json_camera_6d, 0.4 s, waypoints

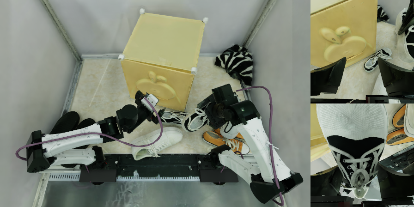R 229 51 797, -5 2 100, 58 82 1, 82. L 5 -3 772, 65 -59 47, 73 66 -19, 86. Camera 945, -2 -49 -87
{"right": {"position": [0.229, 0.051, 0.797], "rotation": [0.816, -0.576, 0.049, 0.576, 0.817, 0.009], "gripper": 0.082}, "left": {"position": [0.005, -0.003, 0.772], "rotation": [0.199, -0.467, -0.862, 0.729, 0.658, -0.188], "gripper": 0.086}}

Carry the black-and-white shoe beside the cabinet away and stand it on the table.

{"right": {"position": [0.226, 0.045, 0.797], "rotation": [0.830, -0.557, 0.008, 0.556, 0.829, 0.055], "gripper": 0.042}, "left": {"position": [0.038, 0.038, 0.769], "rotation": [0.264, -0.364, -0.893, 0.689, 0.719, -0.090], "gripper": 0.086}}
